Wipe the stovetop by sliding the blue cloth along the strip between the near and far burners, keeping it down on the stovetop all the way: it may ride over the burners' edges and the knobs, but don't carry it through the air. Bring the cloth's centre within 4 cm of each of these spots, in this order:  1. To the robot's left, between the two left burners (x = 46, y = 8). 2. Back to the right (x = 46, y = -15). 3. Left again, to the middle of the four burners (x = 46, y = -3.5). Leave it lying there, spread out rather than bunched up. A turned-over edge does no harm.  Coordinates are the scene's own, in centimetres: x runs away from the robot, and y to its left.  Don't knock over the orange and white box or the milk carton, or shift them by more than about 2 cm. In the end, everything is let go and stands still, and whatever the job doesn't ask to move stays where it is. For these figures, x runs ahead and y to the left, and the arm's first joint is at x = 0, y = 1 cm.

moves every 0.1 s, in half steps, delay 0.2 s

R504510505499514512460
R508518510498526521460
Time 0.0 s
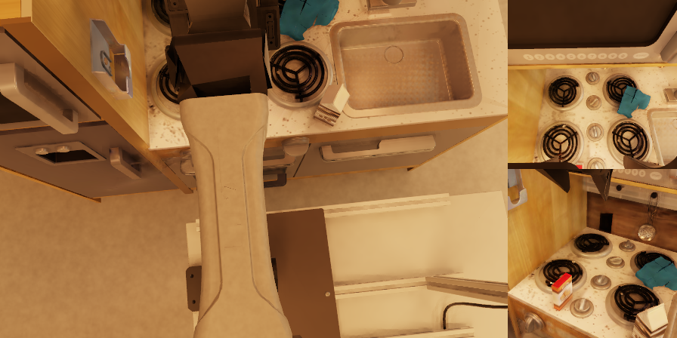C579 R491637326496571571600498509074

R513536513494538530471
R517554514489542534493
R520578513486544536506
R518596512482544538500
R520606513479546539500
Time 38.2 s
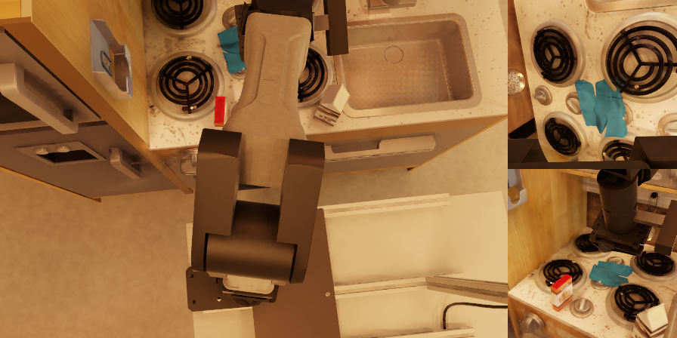C579 R495671340494590543512543411030

hold
hold
hold
hold
hold
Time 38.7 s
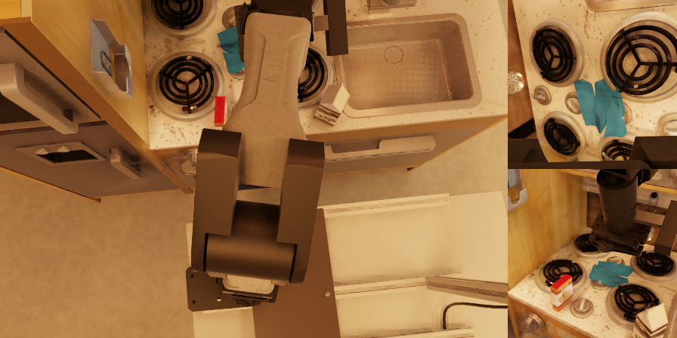C579 R495671340494590543512543411030

hold
hold
hold
hold
hold
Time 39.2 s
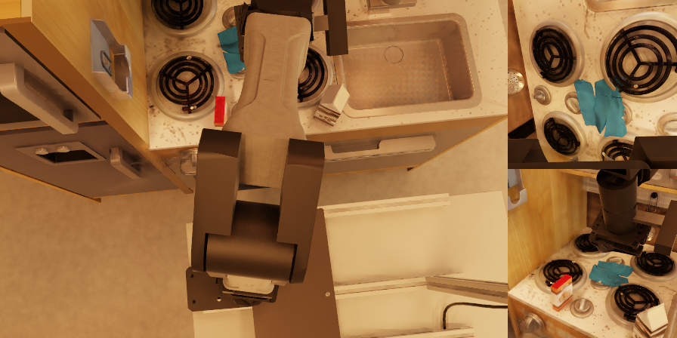C579 R494671340494590543512543411030

done
